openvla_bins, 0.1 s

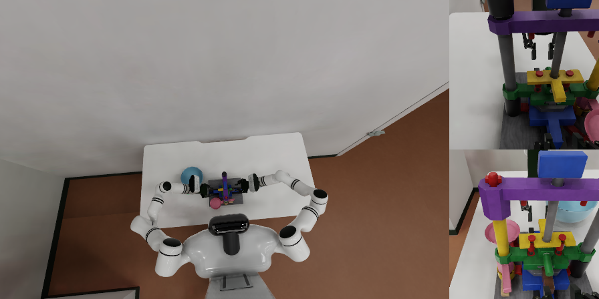R 83 240 1271, -71 30 64, -10 -94 33, 27. L -89 267 1278, 71 20 67, 8 93 -36, 30. Camera 1396, -1 -36 -93

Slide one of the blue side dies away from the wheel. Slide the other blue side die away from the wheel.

130 128 130 128 121 131 124 129 128 128 128 128 128 135
